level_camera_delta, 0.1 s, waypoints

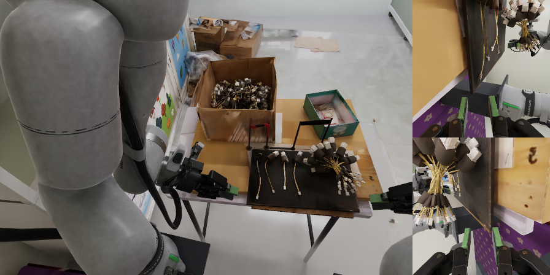R 366 664 286, -89 42 17, 42 91 -7, 29. L -14 665 338, 89 42 -18, 41 -91 -8, 29. Camera 710, -10 76 64, 99 13 0

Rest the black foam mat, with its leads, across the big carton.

R479523500500500500499 L528520496500500501501
